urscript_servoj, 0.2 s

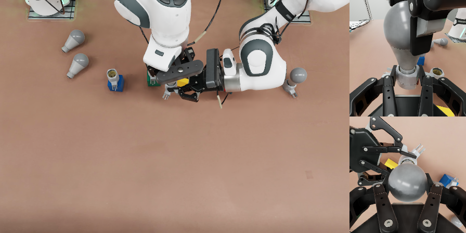R joints 43 30 9 -80 -5 110 33, 453 12 246, -1 0 -100, 33 -94 0, 59. L joints 12 37 -49 -120 -92 142 149, 456 15 176, -5 -96 -29, -100 5 0, 46. Camera 859 22 1042, -31 0 -95, 0 100 1
servoj([0.7568, 0.5178, 0.1563, -1.3989, -0.0904, 1.9125, 0.5794]) # right
rq_move(84) # right
servoj([0.2091, 0.6385, -0.8519, -2.0871, -1.6017, 2.4704, 2.5943]) # left
rq_move(123) # left

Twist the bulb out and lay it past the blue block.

servoj([0.7243, 0.5162, 0.2140, -1.3609, -0.1272, 1.8780, 0.1875]) # right
rq_move(201) # right
servoj([0.2078, 0.6372, -0.8509, -2.0899, -1.6013, 2.4746, 2.5906]) # left
rq_move(238) # left
